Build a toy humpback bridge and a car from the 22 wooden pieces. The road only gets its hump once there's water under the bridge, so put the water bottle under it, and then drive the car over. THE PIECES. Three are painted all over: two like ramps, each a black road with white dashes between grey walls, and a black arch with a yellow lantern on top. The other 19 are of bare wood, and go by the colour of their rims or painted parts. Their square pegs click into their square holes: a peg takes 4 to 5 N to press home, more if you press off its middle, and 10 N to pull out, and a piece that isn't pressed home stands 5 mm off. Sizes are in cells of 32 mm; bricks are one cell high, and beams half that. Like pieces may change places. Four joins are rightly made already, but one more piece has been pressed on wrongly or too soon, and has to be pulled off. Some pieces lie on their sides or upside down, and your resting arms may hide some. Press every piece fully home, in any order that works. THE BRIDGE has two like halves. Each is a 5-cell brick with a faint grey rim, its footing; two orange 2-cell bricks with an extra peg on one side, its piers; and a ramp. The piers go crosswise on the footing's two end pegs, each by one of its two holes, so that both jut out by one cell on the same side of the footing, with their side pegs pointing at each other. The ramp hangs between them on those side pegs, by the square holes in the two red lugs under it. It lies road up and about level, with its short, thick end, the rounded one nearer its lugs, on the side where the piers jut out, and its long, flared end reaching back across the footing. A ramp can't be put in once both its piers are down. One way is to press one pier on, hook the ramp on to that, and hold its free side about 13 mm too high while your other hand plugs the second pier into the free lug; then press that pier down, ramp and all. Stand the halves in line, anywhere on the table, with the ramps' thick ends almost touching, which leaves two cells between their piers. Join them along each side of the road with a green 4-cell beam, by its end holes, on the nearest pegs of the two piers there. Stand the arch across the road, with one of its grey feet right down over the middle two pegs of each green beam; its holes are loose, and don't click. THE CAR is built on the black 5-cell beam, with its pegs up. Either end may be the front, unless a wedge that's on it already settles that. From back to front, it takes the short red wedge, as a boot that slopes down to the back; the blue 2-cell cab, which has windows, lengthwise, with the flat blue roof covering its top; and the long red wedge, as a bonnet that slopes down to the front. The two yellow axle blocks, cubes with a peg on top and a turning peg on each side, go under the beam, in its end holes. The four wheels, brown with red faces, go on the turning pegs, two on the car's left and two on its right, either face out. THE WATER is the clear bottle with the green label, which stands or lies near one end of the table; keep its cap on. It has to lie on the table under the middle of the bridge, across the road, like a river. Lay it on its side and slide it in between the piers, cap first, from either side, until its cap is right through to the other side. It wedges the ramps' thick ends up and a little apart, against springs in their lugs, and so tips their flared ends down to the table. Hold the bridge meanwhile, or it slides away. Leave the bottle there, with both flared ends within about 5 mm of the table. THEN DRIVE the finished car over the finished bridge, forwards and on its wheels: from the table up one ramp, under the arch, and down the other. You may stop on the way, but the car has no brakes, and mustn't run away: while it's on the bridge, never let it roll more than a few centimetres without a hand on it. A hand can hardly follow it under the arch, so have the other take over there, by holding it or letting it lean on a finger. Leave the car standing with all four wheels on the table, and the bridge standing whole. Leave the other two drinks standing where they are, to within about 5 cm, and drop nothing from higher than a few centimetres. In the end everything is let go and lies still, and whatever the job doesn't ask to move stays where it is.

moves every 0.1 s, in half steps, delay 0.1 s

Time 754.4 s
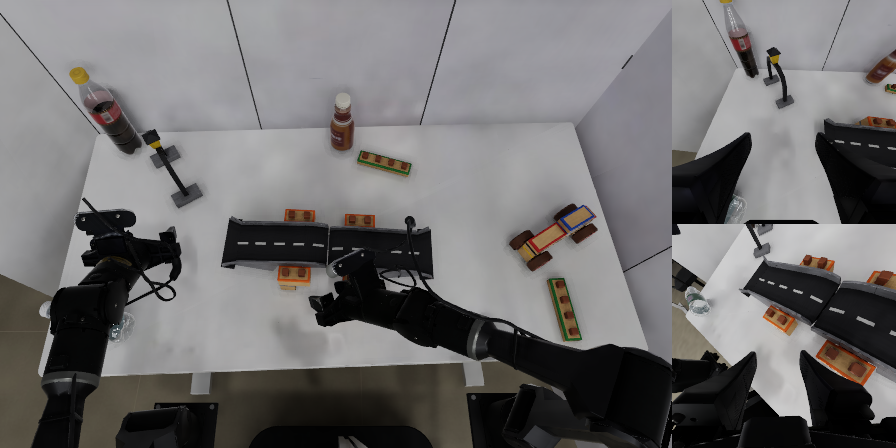C565 R497688307440572535576538553055 L421666326491567574599503510079

R495486593499520487500 L504516494
R500490565501514491500 L506514493
R505490565501514491500 L506516493
R508490572500516489500 L506516493
